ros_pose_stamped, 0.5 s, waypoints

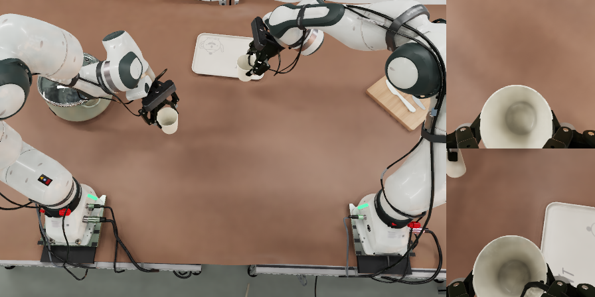R 515 -59 140, -9 60 -80, 99 13 -2, 76. L 291 220 110, -28 -35 -90, -73 68 -3, 77. Camera -297 24 1180, 41 0 -91, 3 -100 2
right_pose: {position: {x: 0.5150, y: -0.0589, z: 0.1401}, orientation: {x: -0.628, y: -0.710, z: -0.204, w: 0.245}}
right_gripper: {position: 0.0759}
left_pose: {position: {x: 0.2915, y: 0.2196, z: 0.1098}, orientation: {x: 0.386, y: -0.894, z: 0.106, w: 0.202}}
left_gripper: {position: 0.0768}

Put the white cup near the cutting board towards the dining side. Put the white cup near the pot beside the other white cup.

right_pose: {position: {x: 0.5013, y: 0.0388, z: 0.1427}, orientation: {x: -0.704, y: -0.640, z: -0.221, w: 0.215}}
right_gripper: {position: 0.0355}
left_pose: {position: {x: 0.3602, y: 0.2553, z: 0.2034}, orientation: {x: 0.431, y: -0.874, z: 0.103, w: 0.199}}
left_gripper: {position: 0.0364}
